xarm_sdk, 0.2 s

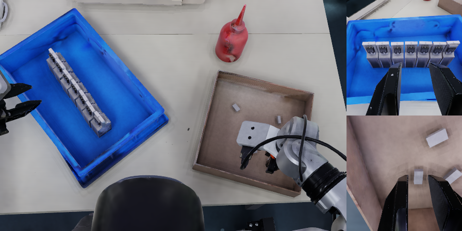R 210 -261 20, -1 1 -100, 93 -36 -1, 21. L 298 205 139, 50 -71 -50, -81 -58 0, 30. Camera -1 0 861, 34 -6 -94, -1 -100 6
right.set_servo_cartesian([210.2, -260.6, 19.5, -179.3, -0.4, 68.6])
right.set_gripper_position(220)
left.set_servo_cartesian([297.7, 205.0, 139.0, 179.6, -60.1, -54.1])
left.set_gripper_position(312)

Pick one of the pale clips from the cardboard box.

right.set_servo_cartesian([210.0, -261.9, 15.5, -179.5, -0.3, 68.9])
right.set_gripper_position(210)
left.set_servo_cartesian([297.6, 205.2, 139.1, 179.8, -60.0, -54.3])
left.set_gripper_position(315)
